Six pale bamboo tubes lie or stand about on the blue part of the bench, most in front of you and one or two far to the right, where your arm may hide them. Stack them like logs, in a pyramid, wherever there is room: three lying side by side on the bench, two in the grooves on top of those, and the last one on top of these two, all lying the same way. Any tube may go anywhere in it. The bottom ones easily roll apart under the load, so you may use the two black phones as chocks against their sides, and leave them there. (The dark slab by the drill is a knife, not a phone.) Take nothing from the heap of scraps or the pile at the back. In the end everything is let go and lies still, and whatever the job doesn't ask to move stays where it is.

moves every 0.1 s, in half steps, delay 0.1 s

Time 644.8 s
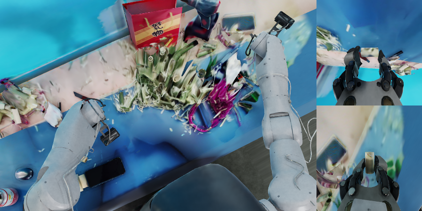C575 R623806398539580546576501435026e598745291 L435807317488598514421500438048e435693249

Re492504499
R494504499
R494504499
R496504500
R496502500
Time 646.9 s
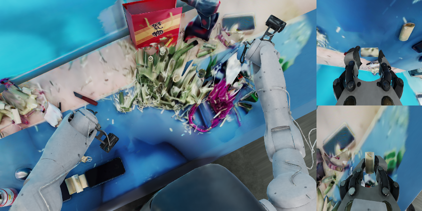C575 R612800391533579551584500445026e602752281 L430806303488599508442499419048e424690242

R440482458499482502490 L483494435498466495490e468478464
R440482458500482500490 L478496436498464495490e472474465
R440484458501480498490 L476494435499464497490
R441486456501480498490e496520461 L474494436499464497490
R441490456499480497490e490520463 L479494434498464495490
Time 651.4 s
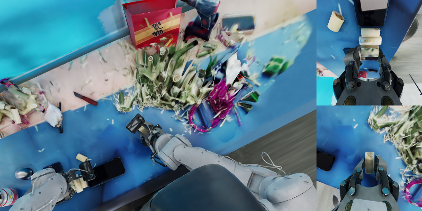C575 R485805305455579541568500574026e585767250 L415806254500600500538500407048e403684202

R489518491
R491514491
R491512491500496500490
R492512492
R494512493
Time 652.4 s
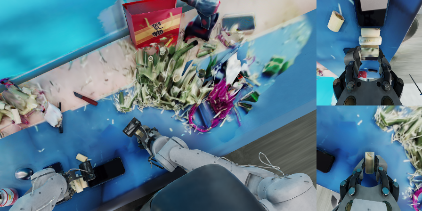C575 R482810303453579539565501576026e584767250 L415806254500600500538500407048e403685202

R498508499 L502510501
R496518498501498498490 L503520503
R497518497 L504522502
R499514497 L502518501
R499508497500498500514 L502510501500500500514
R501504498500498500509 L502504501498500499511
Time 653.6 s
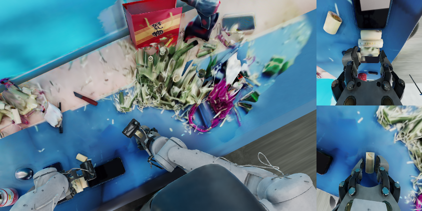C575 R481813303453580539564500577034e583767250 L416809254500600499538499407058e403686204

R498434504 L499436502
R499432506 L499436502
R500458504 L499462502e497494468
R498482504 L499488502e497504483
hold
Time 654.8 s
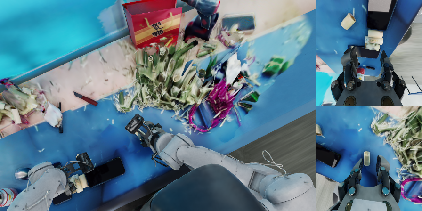C575 R486796305452578540565500576040e587766252 L417800260501600500552500415063e403683203

R560462527502504501510 L513524550499462502500
R560462527503504503507 L515522550499462502500
R562466528503504503510 L517524551498462499500e512534542
R564470528504504502506 L515526550498462499500e513540539
R566472529504504502509 L517532551501460498500
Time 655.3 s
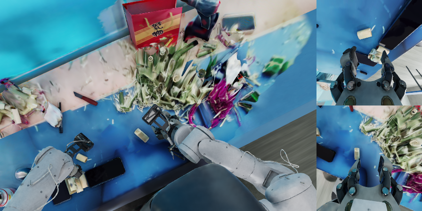C575 R501787311452576543567500574055e598765253 L420806272500600500579500439066e406689215

R566474529502504501506 L517534549501460498500
R569478531502504501509 L511522529500478500500
R569480531504504502506 L505508509
R570486533504506502508e563474497
R569488533504506502505e561472496
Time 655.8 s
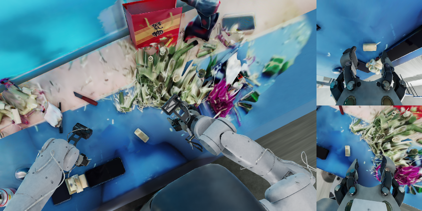C575 R516781319451574546569501572068e610761252 L423811280501600500590500456066e409695221

R572490534504506502508
R571490532502504501505
R573492532502506501508
R570490533504506502505
R566492529503506499508
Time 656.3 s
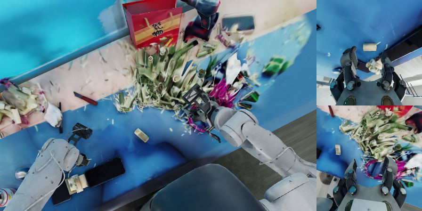C575 R533778327452572550573501569079e622755250 L422811280501600500590500456066e409695221

R557494525503504499505
R544494519
R528498510500502500500
R522500510500504500505
R520498509501502503505
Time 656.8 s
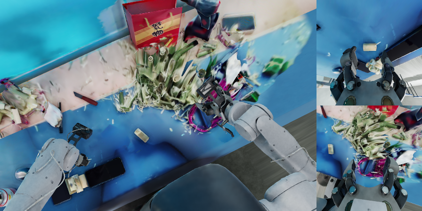C575 R544776332453571553575500567085e628751246 L422811280501600500590500456066e409695221

R522498510
R521500507
R516500507
R515500506500502500500
R513500506
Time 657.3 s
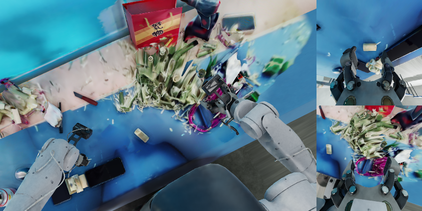C575 R548775334453570553575500566089e629750244 L422811280501600500590500456066e409695221

R513500506
R511500505
R507500503
hold
hold
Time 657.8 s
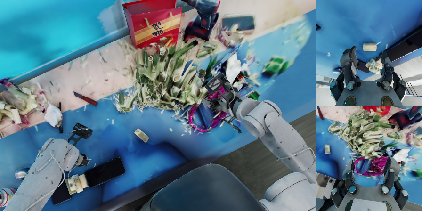C575 R550775335453570554576500565089e630750244 L422811280501600500590500456066e409695222

hold
L503516503
L504532506500498500500
L505534502
L504524500
L502512501500500500463
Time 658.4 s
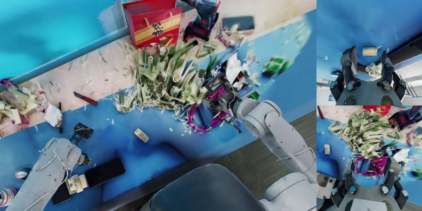C575 R550775335453570554575500566089e630750244 L423815281500600500590500457066e410698223

L500504500500500500463
L500502500500500500474
L500500500500500500489
L500500500500500500489
L503500499500500500489
L503482499
L501462498
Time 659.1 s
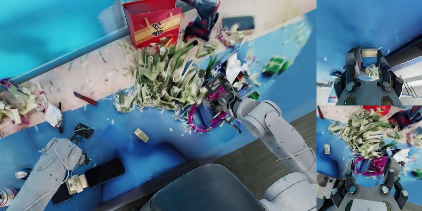C575 R550775335453570554575500566089e630750244 L423816281500600500590500457041e411698224

L497448501
L498446504
L501468503e490492483
L501488503e494504489
hold
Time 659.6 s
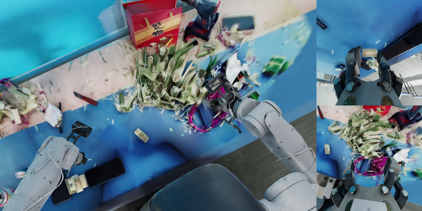C575 R550775335453570554575500566089e630750244 L423806281500600500590500457041e409693220

hold
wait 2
L499496482501514498490
L499490469500530500490
L496488461500534500490
L497488462500536500490
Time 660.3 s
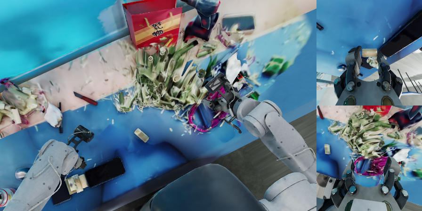C575 R550775335453570554575500566089e630750244 L423805277500600500583500445041e407692217

L496488459500534500490
L498486460500534500490
L496486461500536500490
L496488461500536500490e487498455
L497492477500520500490e491504470
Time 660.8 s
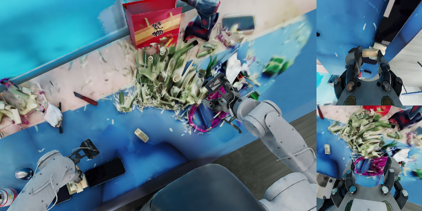C575 R550775335453570554575500566089e630750244 L422802266500600500561500420041e404688209

L502494481501514498490
L501494478500520500490
L498494475500520500490
L500496485500512500490
L500502489500508500490
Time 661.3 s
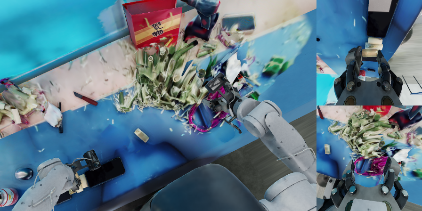C575 R550775335453570554575500566089e630750244 L422801261500600500547500412041e403688202

L500508491500510500490
L499510488498508499490
L501512487498508499490
L499512488500508500490
L500510489498506499490
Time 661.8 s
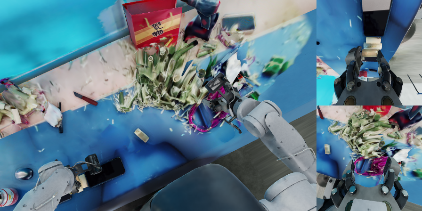C575 R550775335453570554575500566089e630750244 L422803259500600500539500408041e402689201

L501506492
hold
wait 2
L501518498
L502534501
L503536499
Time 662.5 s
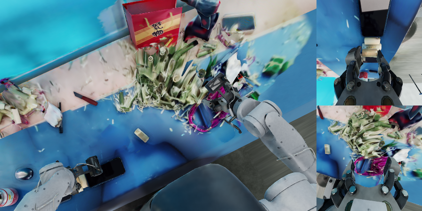C575 R550775335453570554575500566089e630750244 L422806258500600500538500407041e402690202

L501528498
L501516498500502500514
L501506498500502500511
L500500500500500500508
hold
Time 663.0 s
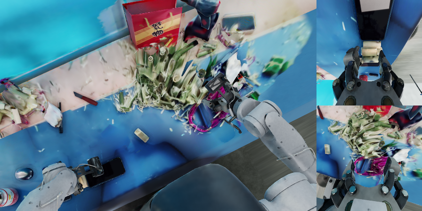C575 R550775335453570554575500566089e630750244 L422810258500600500537500407051e403692204

hold
hold
L500474500
L500450500
L498436504
L500434504e494484460
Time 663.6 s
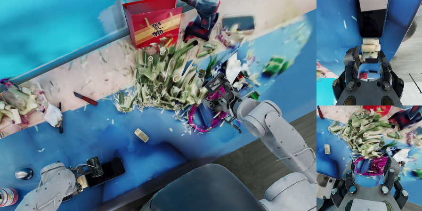C575 R550775335453570554575500566089e630750244 L422804257500600499537499407051e402690202

L500460504e497494472
L502486505
hold
hold
L521504516500494500514
